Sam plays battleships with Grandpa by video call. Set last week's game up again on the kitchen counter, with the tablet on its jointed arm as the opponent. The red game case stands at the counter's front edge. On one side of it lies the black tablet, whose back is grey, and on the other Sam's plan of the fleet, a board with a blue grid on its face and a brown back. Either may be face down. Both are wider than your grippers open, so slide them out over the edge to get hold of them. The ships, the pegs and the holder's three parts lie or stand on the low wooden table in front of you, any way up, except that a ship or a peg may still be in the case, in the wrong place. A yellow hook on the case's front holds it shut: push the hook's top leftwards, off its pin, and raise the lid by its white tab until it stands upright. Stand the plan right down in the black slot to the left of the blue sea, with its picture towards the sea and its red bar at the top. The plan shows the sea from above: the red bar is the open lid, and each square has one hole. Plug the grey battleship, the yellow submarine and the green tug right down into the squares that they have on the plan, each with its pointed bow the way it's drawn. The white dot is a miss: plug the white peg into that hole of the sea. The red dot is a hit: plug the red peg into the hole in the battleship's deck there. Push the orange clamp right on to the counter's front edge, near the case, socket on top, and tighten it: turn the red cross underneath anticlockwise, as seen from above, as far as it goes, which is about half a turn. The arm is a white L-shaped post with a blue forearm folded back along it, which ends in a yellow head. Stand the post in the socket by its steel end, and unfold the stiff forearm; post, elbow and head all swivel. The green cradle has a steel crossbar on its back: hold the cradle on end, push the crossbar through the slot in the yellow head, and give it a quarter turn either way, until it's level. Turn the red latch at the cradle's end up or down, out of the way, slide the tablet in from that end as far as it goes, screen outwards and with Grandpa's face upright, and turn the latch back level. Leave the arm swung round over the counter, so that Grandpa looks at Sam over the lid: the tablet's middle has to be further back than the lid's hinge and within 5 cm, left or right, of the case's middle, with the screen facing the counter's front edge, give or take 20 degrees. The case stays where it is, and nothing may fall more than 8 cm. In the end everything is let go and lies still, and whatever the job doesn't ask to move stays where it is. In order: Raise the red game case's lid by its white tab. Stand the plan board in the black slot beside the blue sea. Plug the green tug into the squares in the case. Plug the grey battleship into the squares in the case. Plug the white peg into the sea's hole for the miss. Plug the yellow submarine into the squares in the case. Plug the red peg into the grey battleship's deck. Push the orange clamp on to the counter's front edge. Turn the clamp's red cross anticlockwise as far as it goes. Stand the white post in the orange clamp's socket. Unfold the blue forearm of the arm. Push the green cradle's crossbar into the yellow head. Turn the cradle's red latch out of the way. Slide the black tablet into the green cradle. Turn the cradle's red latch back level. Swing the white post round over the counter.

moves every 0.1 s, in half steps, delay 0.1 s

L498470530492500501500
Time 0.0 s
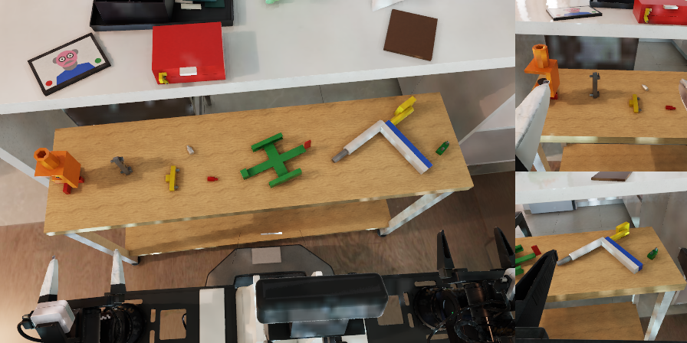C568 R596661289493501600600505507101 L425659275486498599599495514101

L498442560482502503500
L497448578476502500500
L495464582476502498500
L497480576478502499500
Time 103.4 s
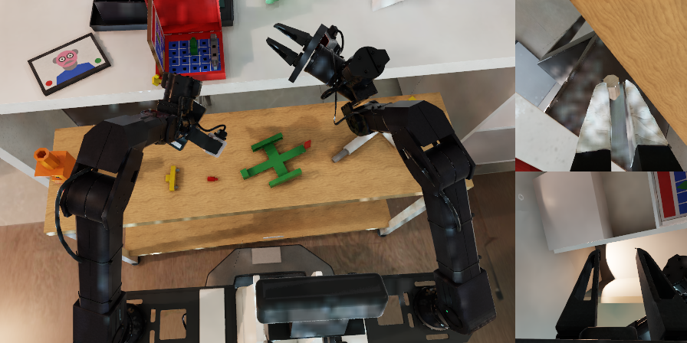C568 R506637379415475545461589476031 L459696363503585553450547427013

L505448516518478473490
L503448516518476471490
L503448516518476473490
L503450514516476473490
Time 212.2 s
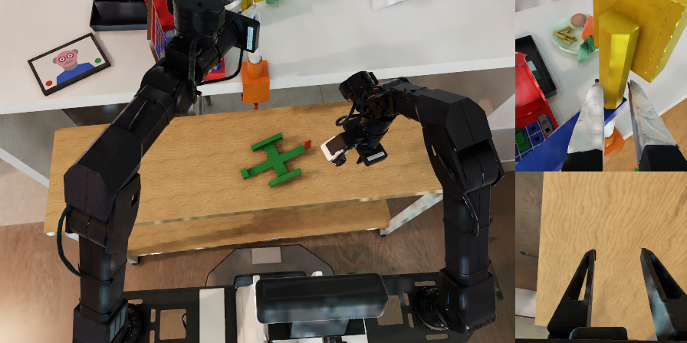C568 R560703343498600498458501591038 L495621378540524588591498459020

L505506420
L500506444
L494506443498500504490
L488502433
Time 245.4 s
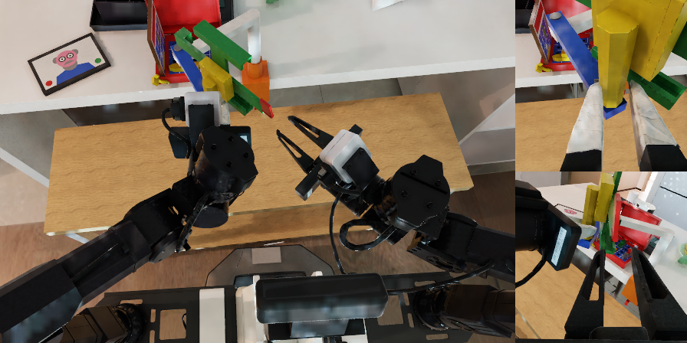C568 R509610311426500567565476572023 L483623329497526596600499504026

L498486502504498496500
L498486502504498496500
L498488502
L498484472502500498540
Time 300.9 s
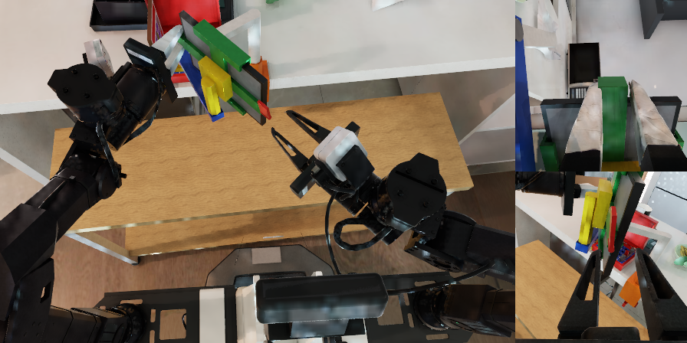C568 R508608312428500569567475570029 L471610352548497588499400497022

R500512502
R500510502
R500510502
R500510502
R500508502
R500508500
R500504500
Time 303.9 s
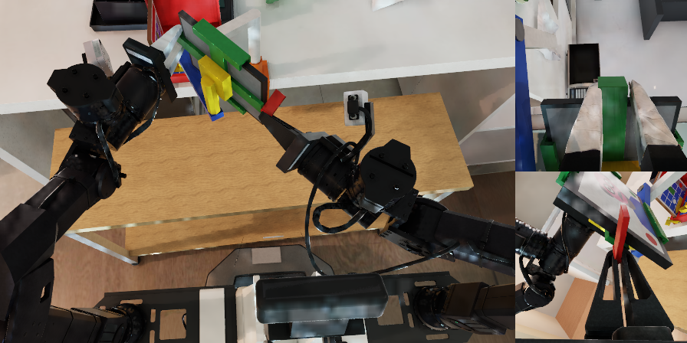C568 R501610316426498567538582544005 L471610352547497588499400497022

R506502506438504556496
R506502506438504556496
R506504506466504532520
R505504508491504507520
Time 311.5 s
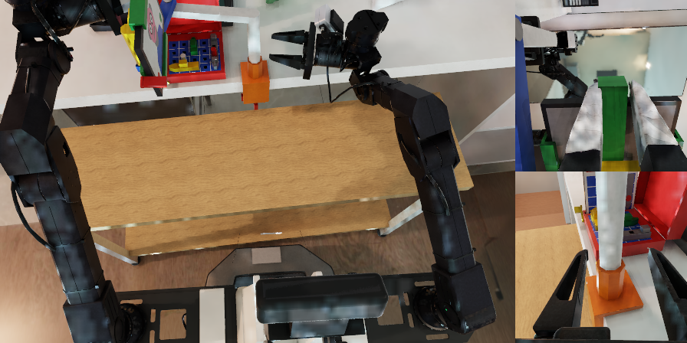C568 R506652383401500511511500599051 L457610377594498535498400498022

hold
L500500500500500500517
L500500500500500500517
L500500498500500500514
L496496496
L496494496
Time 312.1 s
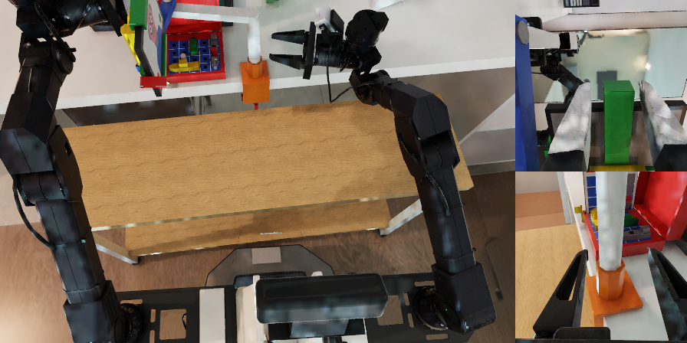C568 R506652383401500511511499599051 L457611378594498535498400499038

L496494498
L496496498
R486498499500500502491 L469496486500498500500
R472496498500500502491 L443498476500496500500
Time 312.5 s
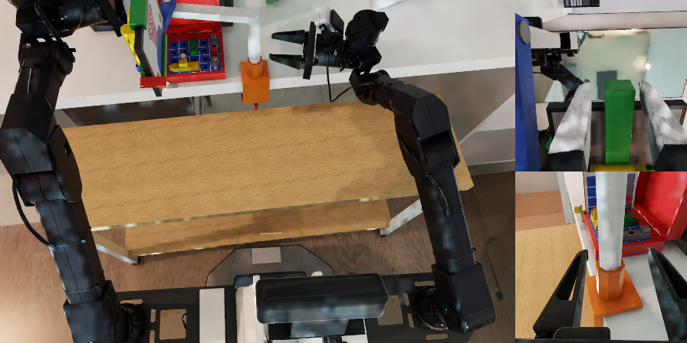C568 R506652383401500511511499599050 L457611377594498535498400499038

R466496498500500500494 L431498475500494500500
R466498496 L434498474500486500500
R470498496 L434498472500478500500
R474500500 L432496465500474500500
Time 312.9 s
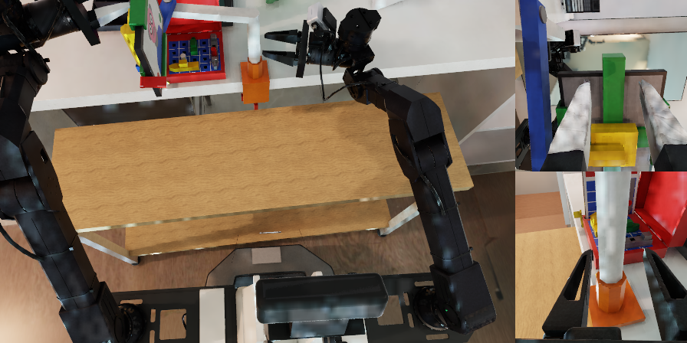C568 R502651383401500511511499599043 L444612373591498541498400499038

R480502499 L454494475500484500500
R480502499 L456496475500484500500
R478502501 L448498472500478500500
R476500500 L434502470498474500500
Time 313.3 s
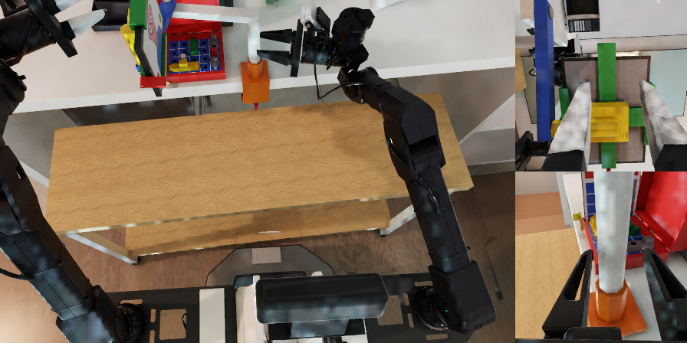C568 R499651384401500511511499599043 L434611367585498552499400499038

R480502499 L452494475502482500500
R488502497500498500460 L465494480500488500500
R494502498500500500460 L469500482500488500500
R494500500500500500471 L465502484498486500500
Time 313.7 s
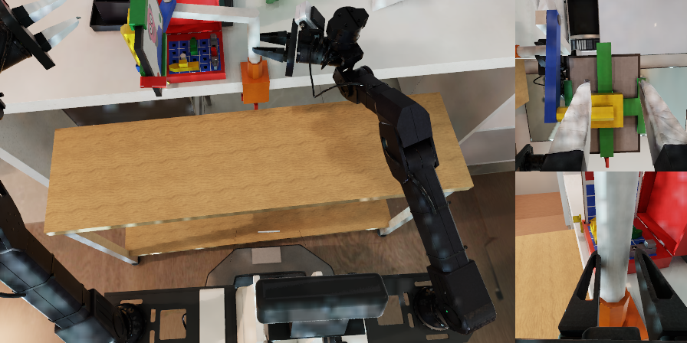C568 R497651384400500509509499600026 L425610363578498562499400498038

R496500504500502502477 L469502486500488500500
R496500504500502502477 L479498489500492500500
R496502502500504500477 L483500491500494500500
R496502502 L484500493500494500500
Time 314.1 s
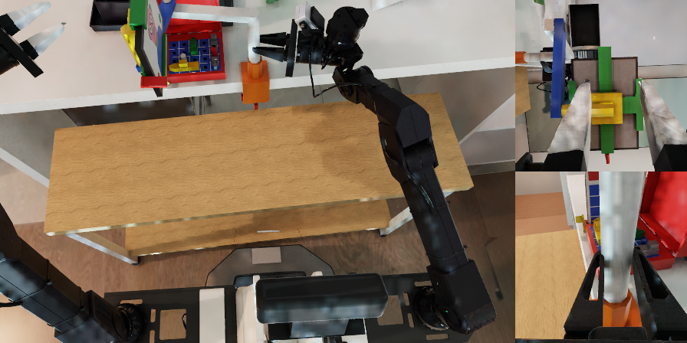C568 R497651383400499509509499600024 L420611361574498567499400498038

R496500502 L484500495500494500500
R496500502 L484500495500494500500
R496500502 L484500493500494500500
R496500502 L490502495
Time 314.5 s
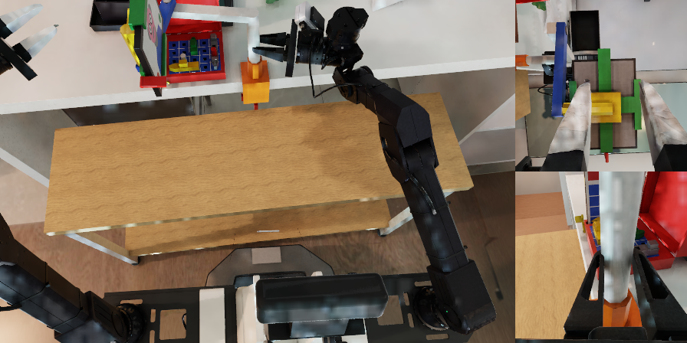C568 R497651383400499509509499600024 L417611359572498570499400499038

R498500502 L496500498
R496500504500510500490
R498500504500518500490
R498500504500526500490
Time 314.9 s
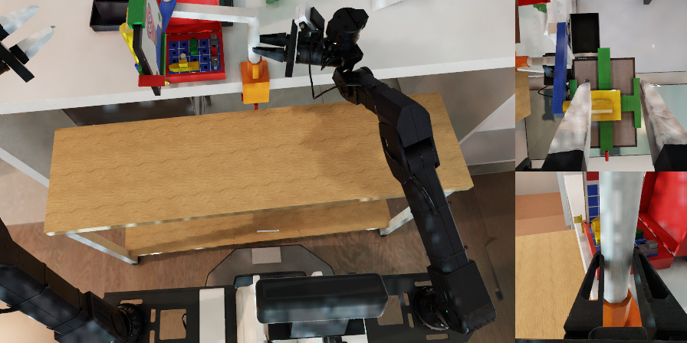C568 R497651383401499512512499599024 L416611359571498571499400498038

R498500504500530500490
R498500504500534500490
R498500504500536500490
R498502504500538500490
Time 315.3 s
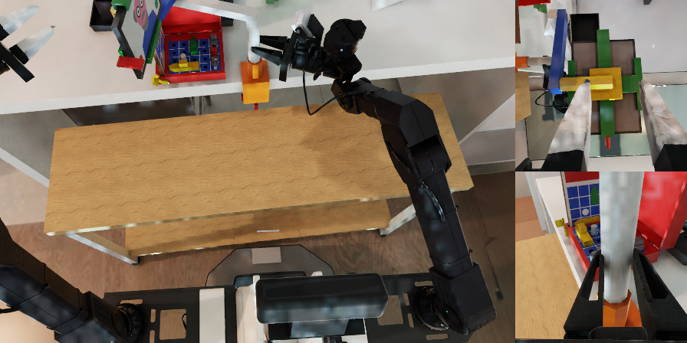C568 R497651384405499530530500595024 L416611359571498571499400498038

R500502504500538500490
R500502504500540500490
R502502504500540500490
R502502504500538500490
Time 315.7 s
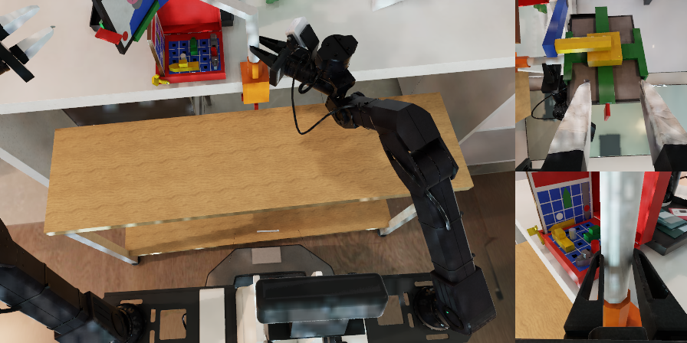C568 R496651384415499552552500585024 L416611359571498571499400498038

R502502504500536500490
R502502506500536500490
R504502506500536500490
R502502504500536500490
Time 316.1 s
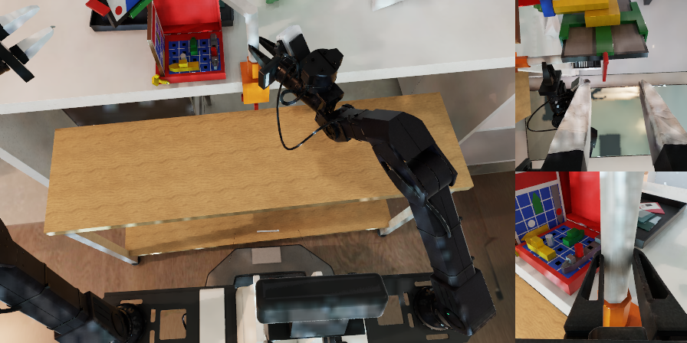C568 R497650385431500572572500569024 L416611359571498571499400498038

R500502502502534500490
R500502502502532500490
R500502502500532500490
R500502504500532500490
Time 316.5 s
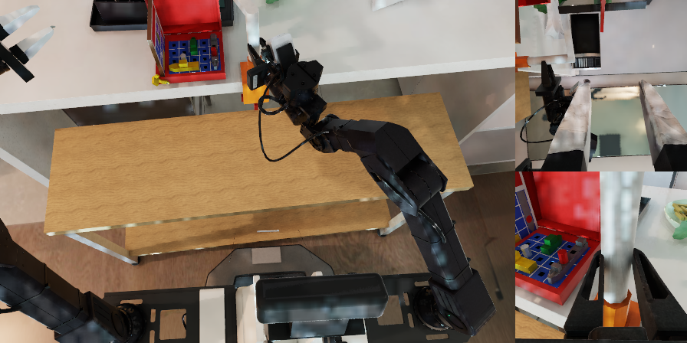C568 R497651385451499587587499549024 L416611359571498571499400498038

R500502504500532502490
R500502504500528502490
R502502504500524502490
R502502504500522502490
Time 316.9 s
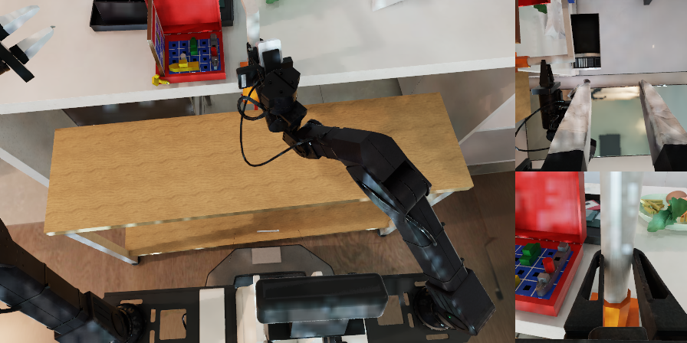C568 R497651385472499596596499528024 L416611359571498571499400498038

R502504504500522502490
R502502504500518502490
R502502504498514502490
R502502506498512502490
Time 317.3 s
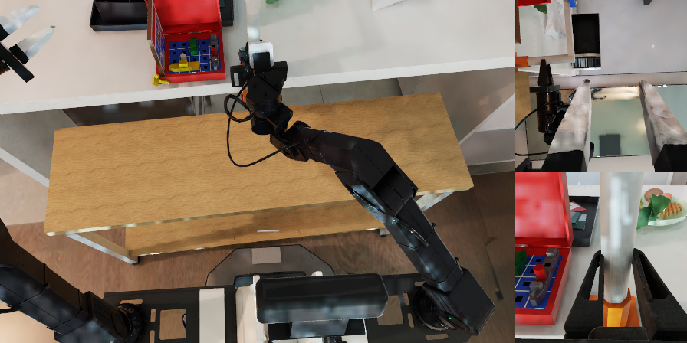C568 R497651385487499599599499513024 L416611359571498571499400498038

R502502506500512502490
R502502504500506502490
R502502504
R502502506
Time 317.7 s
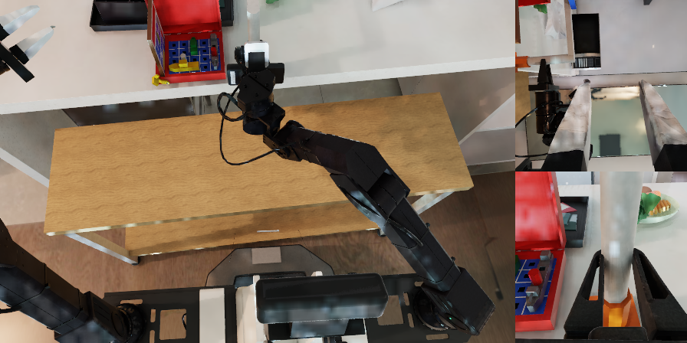C568 R497651385494499600600499506024 L416611359571498571499400498038

R502502504
R502502504
R502502504
R502500504
R502502504
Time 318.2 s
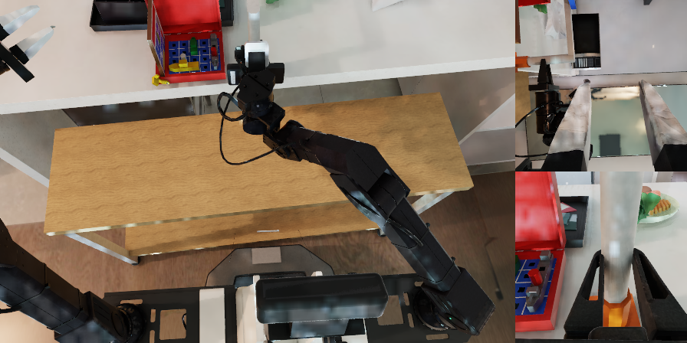C568 R498651385494499600600500506024 L416611359571498571499400498038

R502502504
R502502504
R502502504
R502502504
R502502504
R502502504500500500523
R502502504500500500523
R502502504500500498519
R496496496
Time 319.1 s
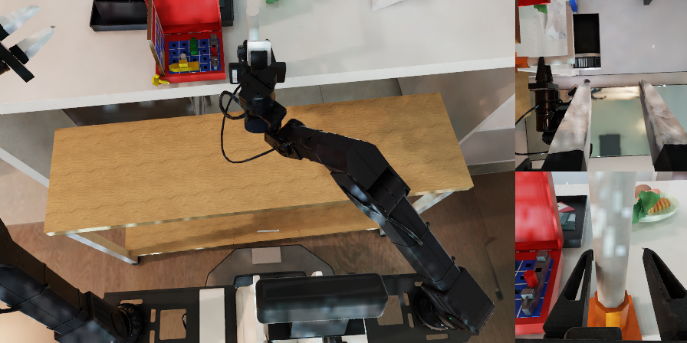C568 R499651387494500600600500506044 L416611359571498571499400498038

R492494493
R494496496
R498498496
R500498468
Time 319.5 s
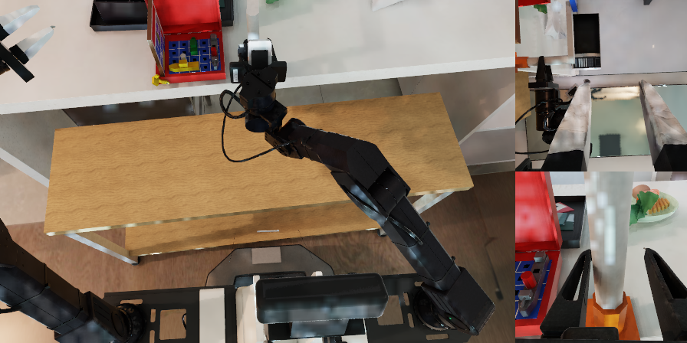C568 R499651387494500600600500506045 L416611359571498571499400498038

R500500446
R498498440
R499494462
R504496472
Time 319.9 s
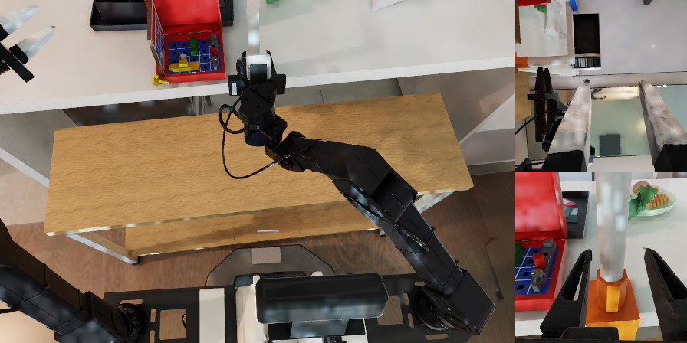C568 R498652379493500600600500507045 L416611359571498571499400498038

R506500472
R506500472
R500498474
R501498478
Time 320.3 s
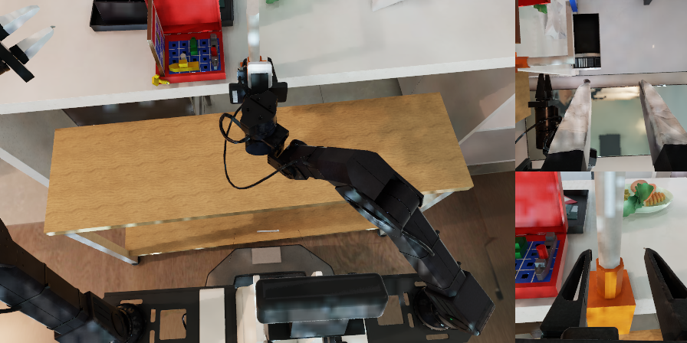C568 R499652374493500600600500507045 L416611359571498571499400498038

R503500482
R501500482
R501500482
R501498482
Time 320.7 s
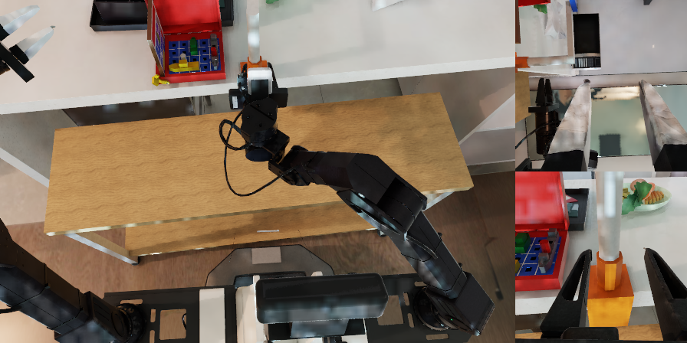C568 R499652371493500600600500507045 L416611359571498571499400498038

R503500490
R502500496
hold
hold
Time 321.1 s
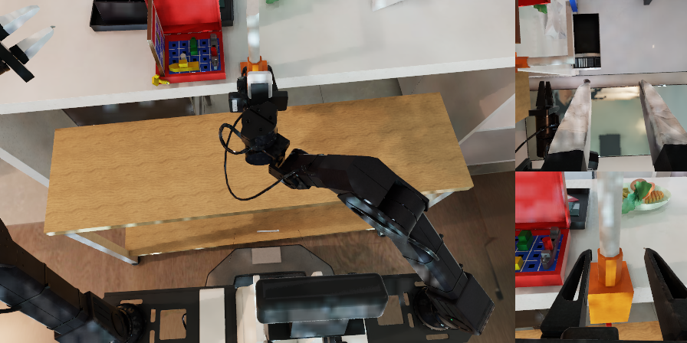C568 R499651369493499600600500507045 L416611359571498571499400498038

hold
hold
hold
hold
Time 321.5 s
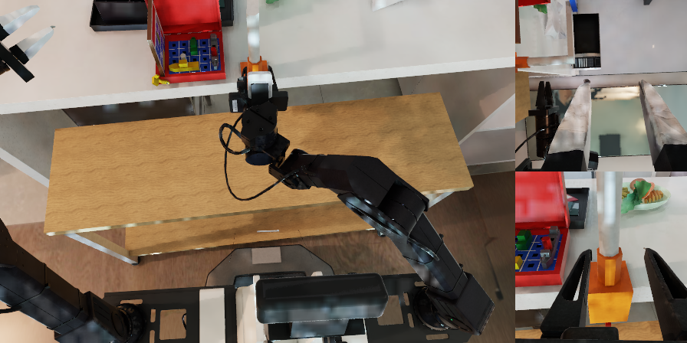C568 R499652369494500600600499506045 L416611359571498571499400498038

hold
hold
hold
hold
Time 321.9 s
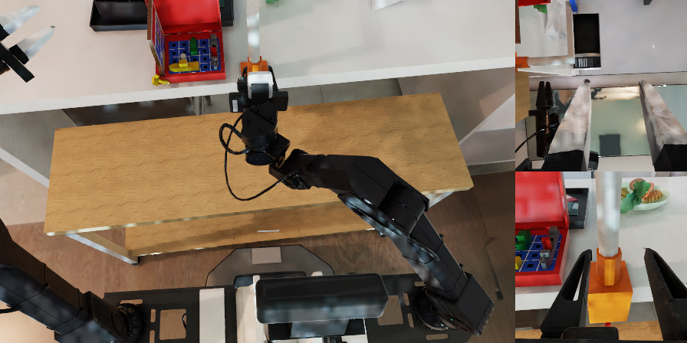C568 R499651369494500600600499506045 L416611359571498571499400498038

hold
hold
hold
hold
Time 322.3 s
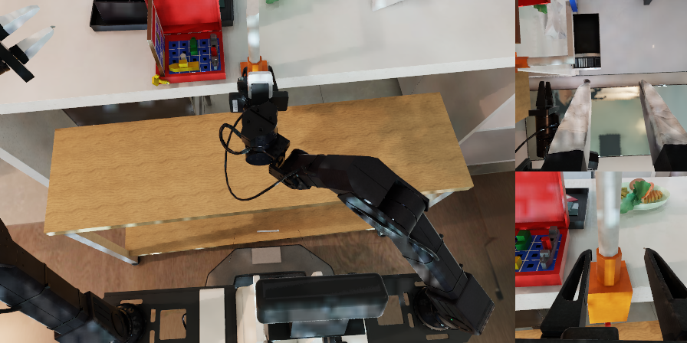C568 R499651369494500600600499506045 L416611359571498571499400498038

done
